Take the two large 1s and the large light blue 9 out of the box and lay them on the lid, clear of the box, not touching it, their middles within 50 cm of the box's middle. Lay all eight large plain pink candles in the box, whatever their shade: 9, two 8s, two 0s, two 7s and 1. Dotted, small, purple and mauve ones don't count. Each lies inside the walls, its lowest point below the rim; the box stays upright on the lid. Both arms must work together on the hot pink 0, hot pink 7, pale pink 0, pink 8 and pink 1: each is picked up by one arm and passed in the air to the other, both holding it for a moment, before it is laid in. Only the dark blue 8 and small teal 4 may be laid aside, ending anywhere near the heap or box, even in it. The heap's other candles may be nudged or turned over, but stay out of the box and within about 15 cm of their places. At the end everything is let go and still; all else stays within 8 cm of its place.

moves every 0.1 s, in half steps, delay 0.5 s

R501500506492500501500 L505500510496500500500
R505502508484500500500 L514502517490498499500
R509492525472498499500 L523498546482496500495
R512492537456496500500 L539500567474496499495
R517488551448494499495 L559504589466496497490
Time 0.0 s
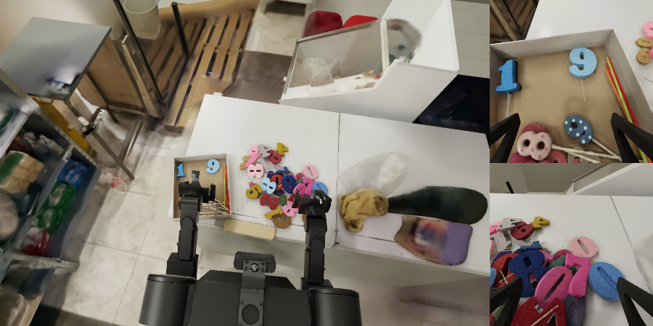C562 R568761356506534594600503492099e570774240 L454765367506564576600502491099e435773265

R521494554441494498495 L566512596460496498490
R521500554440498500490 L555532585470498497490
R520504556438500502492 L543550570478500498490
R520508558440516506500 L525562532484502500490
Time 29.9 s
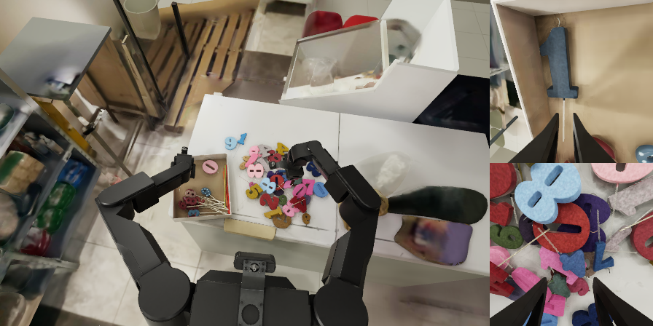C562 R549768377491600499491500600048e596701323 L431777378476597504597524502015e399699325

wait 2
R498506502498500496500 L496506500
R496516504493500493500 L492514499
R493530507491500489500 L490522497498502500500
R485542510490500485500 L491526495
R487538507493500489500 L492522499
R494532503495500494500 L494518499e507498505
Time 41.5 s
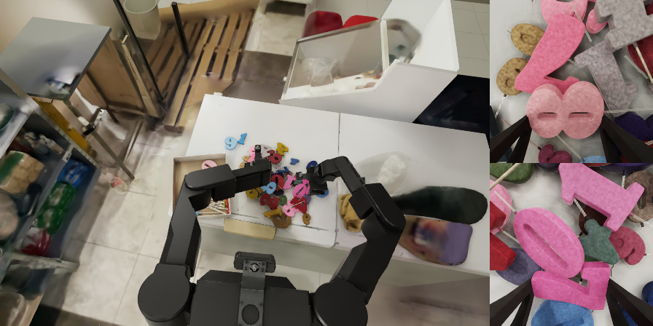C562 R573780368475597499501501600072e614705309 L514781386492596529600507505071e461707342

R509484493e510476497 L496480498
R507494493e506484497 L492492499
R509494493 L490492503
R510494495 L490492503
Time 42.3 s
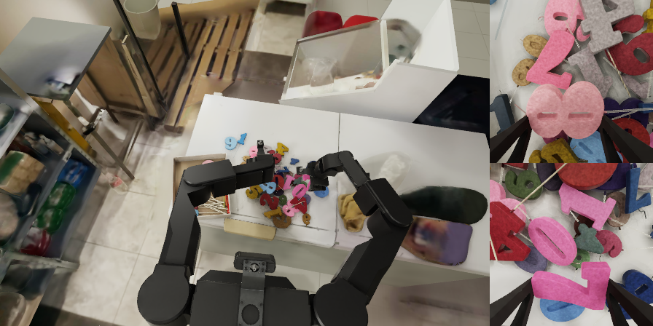C562 R571770369475597499502501600072e615698310 L517771386493595529600506505071e461700343

L494502501
hold
hold
hold
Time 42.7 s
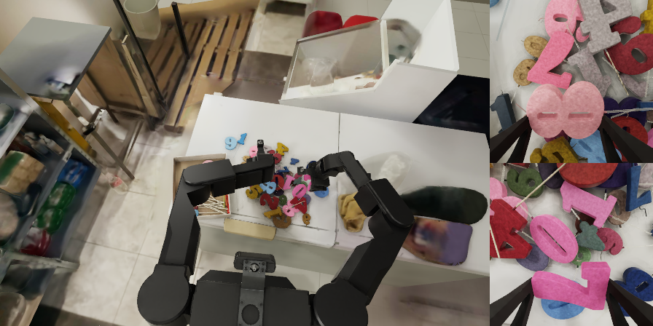C562 R572770368475597500502501600072e616698309 L516770386493595529600506505071e460700344

hold
L486498497498500500500
L471496495496498498500
L435494490494494497500
L408492485489492495500
L388488481487490493500
L384482481487490493500
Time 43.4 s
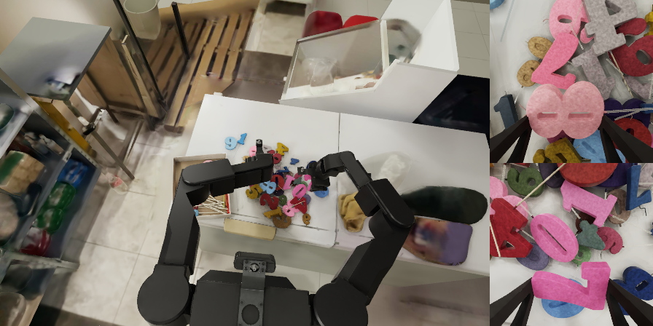C562 R572770368475597500502501600072e616698309 L515770386493595529600506505071e458700344

L387480479487492493500
L389480479489492491500
L387482479489490491500e388494461
Re498488504 L383484477487490493500
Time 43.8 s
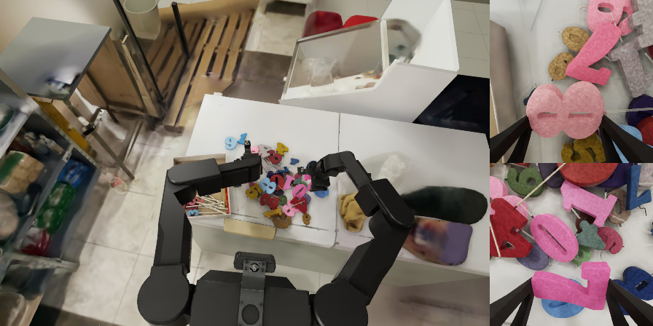C562 R572770368475597500502501600072e616698309 L500770383492597522599506509071e446698343

Re498486504 L386496481489490493500
R504498500 L385510475487490493500
L414546482491492495500
L444580485492494499500
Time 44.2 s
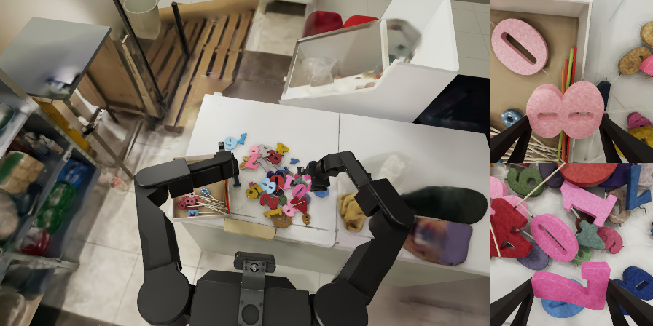C562 R572770368475597500502501600072e616698309 L476767379495599511599503516071e423695339

R498504498 L481584486492496499500
L498558498e508550495
L507536505e508540497
L515528509
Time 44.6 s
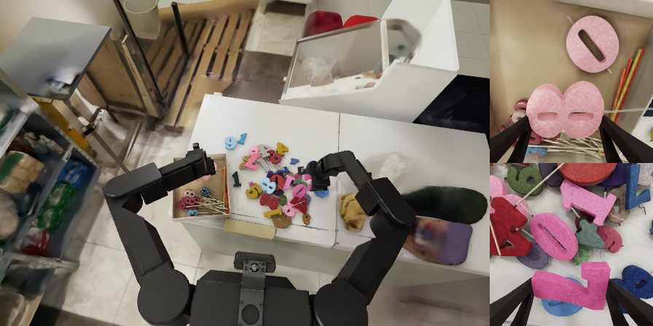C562 R573769368475597500502501600072e616696309 L453767376499600504598500522071e404694330

L518520502
L520510504
L517504506
L517504506
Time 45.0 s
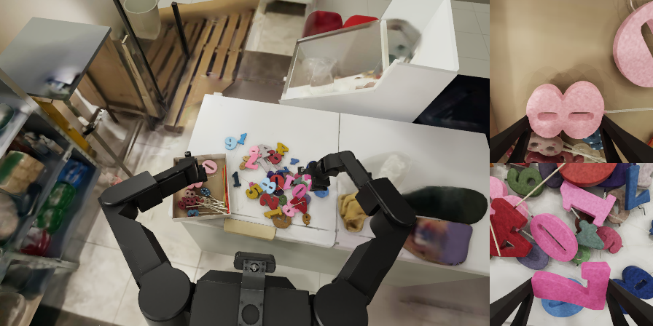C562 R572769368475597500502501600072e616696309 L446779373498600501597502524071e400700326

R492496499499502506500 L517504506502502498514
R484492500497504512500 L517504506502502498510
R466482501497512526500 L512494501500500498507
R452474503496520539500 L506484499
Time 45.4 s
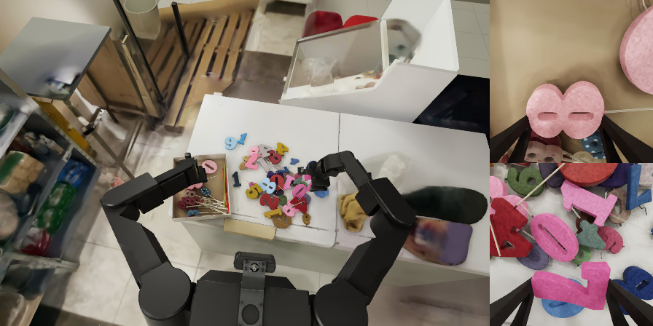C562 R572770368475597500502501600072e616696309 L446781373499600500597501525071e400703326

R444468501493524547500 L508450503500500496500
R433470496491524551500 L515420505501500492500
R429470497493524553500 L547402511499500468495
R425464495493524555500 L575408509493498446495
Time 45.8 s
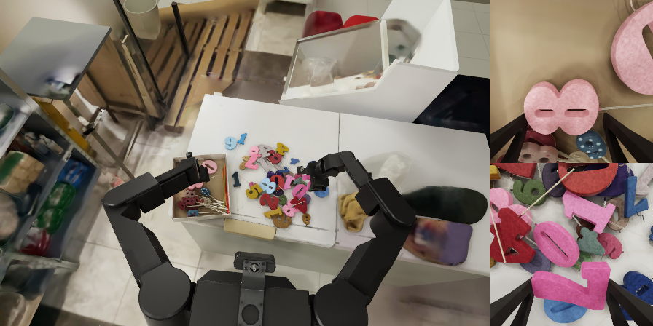C562 R569768368468595499504502600072e616696309 L447781373500600500597500524081e401703326

R427464495491524555500 L571430511492492438493
R425464495491522555500 L569452509488490437500
R425464493491522555500 L567470508484488439500
R423462493493522555500 L574468515486488437500e516594480
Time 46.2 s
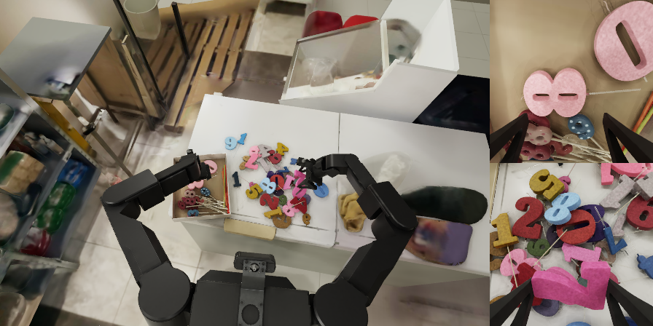C562 R556761369438578503519511598072e618699306 L452773373506600498597495525080e401700326

R419460492493522555500 L584464516488492435500e532610481
R415458492492522557500 L601466508485494431500
R407462493493516553500 L597464507483494433500
R401464494495512547500 L588462512486490435500e570606481
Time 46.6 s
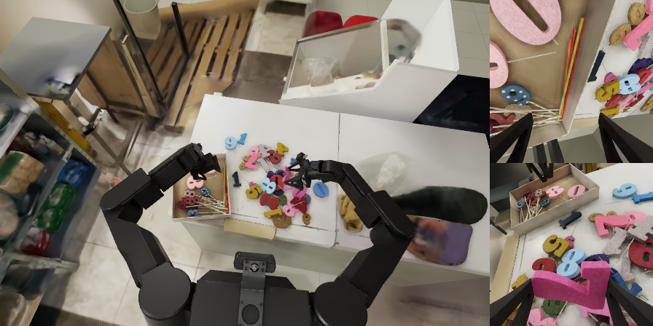C562 R542753370414549514530526592072e619707302 L470759374548587490585456529071e399705324

R424474499497506528500e460556506 L586470512486490441500e588610477
R448484499499500512500e469538507 L597474503486494441500
R477490506501502506500 L572486499491498465500
R488494501 L542496502495498486500e558540492
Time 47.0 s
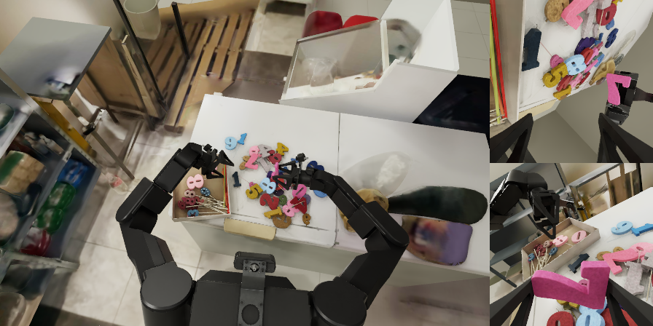C562 R530746371406515531535543583072e618718299 L487751375582555486556426538071e405723320

R490496499 L513502505e531524493
R490496499 L508494501499498494500
R490496499 L504502498
R490496499
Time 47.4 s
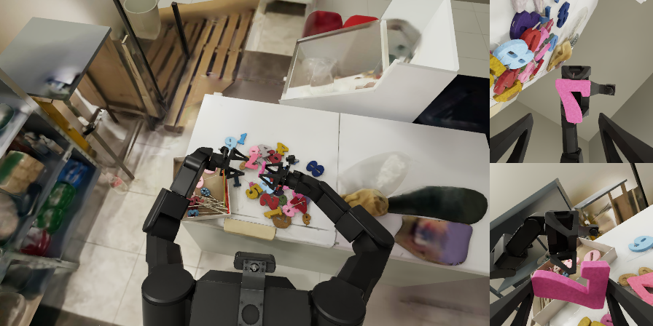C562 R518742371407501536531551581072e613726299 L506745376597518486522414546071e419740317

R492498499
R496498498
hold
hold
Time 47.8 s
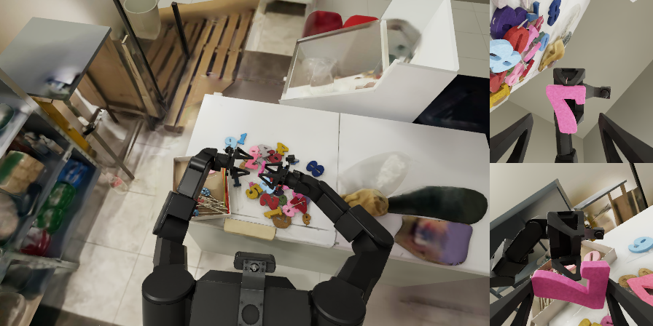C562 R518742371407501536531550581072e613727299 L509744377598514488518414548071e426745317

hold
hold
L510502497
L518504496500498500500
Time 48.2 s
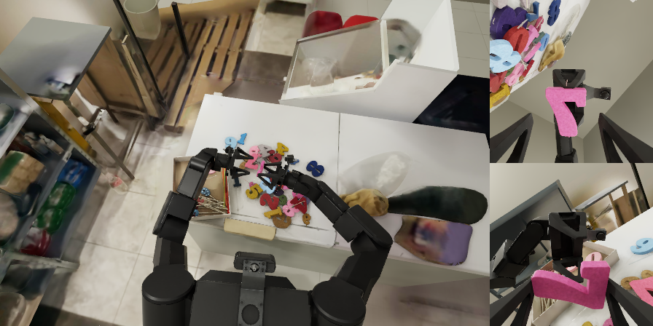C562 R517742371407500536531551581072e612727299 L509744377598514488518414548071e426745316

L540506494
L557504490498498496500e558530492
L553500491e556528493
L541492490499500492500
L518492500
L512492503
L508494503
L508492501
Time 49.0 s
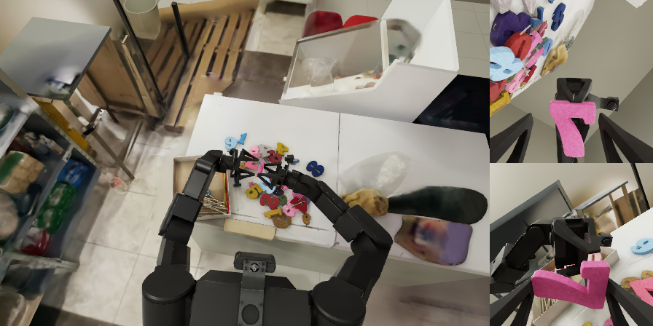C562 R517742371407500535530551581072e612727299 L516748376598516490519415549071e431747316

L502494502
L502494502
L502494504502498500495
L504494502502500500495
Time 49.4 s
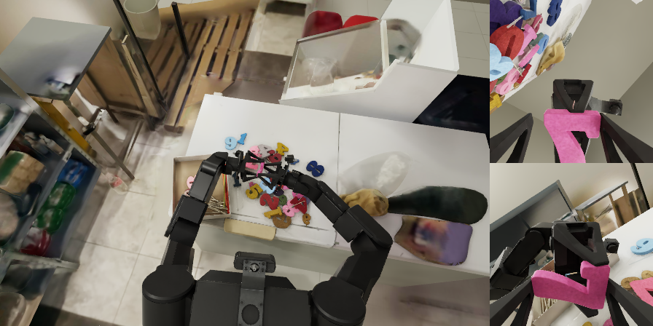C562 R517742371407500536530551581072e612727299 L520748375598514489517415549071e435750315

L504494500500500498490
L502494502500500500490
L500496502500500500490
L500498500500500500490
L500500500500500500490
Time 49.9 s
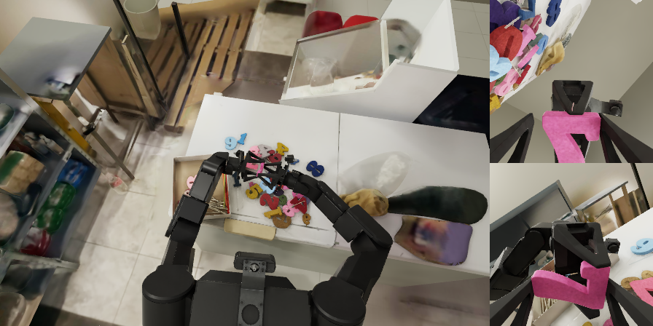C562 R517742371407500535530551581072e612727299 L520748375598514490517414549068e436750315

L500500500500500500495
L500500500500500500495
L500500500500500500495
R500500502500500500514 L500500500500500500505
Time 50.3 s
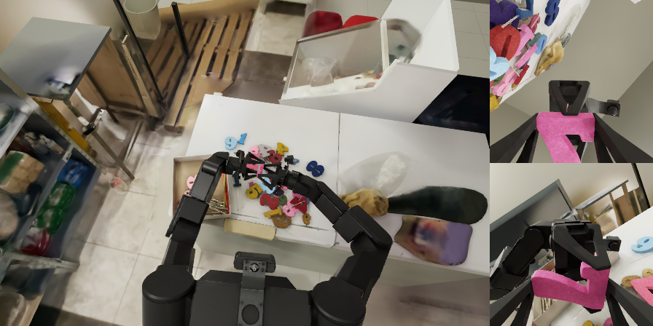C562 R516742370406500535530551581072e612728299 L521747375599513490517414549055e436750315

R502500502500500500514
R510502497500500500510
R520502494
R547506487495504494500 L490498501
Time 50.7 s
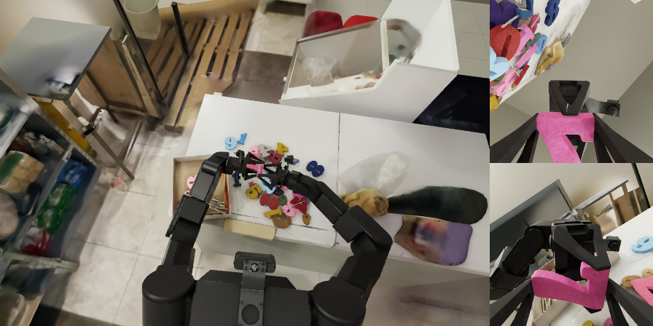C562 R516742370406500535530551581072e612728299 L521747375599513490517414549055e436750315

R573508483491508491500 L480498502
R583518486476520478500 L452502505511506511500
R569528491463530467500 L427506509520510520500
R540518480463526467495 L399518518532514539500
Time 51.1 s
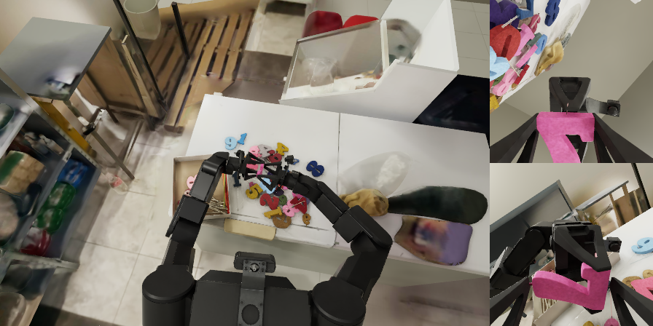C562 R516742370406499535530551581085e613727298 L521747375599513490517415549055e436750315

R520514480463522467495 L389522519539518546500
R513506489463522467490 L400522510541522548500
R518506494463526467490e498478518 L406524507541524548500
R518510494463526467490e487482529 L408524505539524546500e419410516
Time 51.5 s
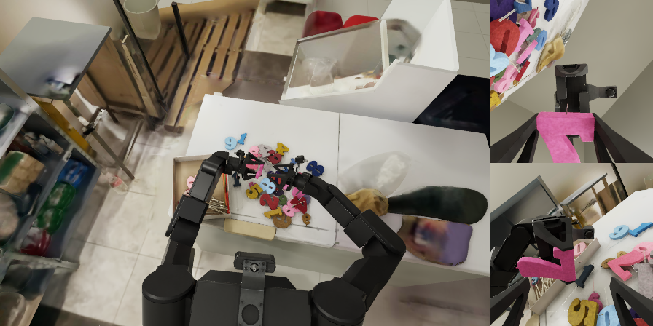C562 R530745371413515546546556569085e620723293 L518747374598515486520413545055e434748316

R510508499463526469490 L404522509539522546500e421406512
R502502504465524469490 L395524510541522550500
R506508503463524469490 L400524508541522548500
R510520501461526468495 L408524501539524546500
